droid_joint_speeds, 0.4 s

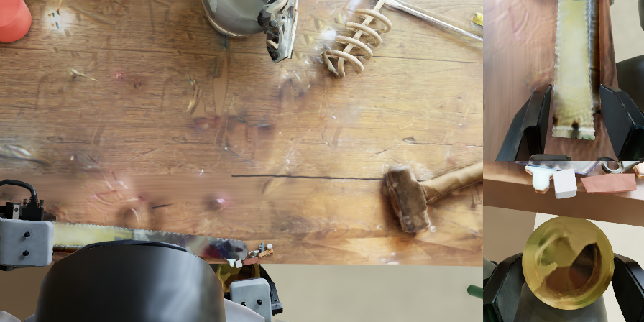R joints 51 -11 23 -8 -5 -14 -3, 30 -125 -55, 69 10 -72, 13 -99 0, 60. L joints -22 100 -69 -35 -21 -4 -21, 86 129 14, -3 -60 -80, -100 4 1, 39. Camera 147 7 853, 5 -14 -99, 3 -99 15

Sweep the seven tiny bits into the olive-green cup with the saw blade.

[0.00, 0.00, 0.00, 0.00, 0.00, 0.00, 0.00, 0.44, 0.01, 0.02, -0.01, -0.11, 0.07, 0.10, 0.02, 0.56]
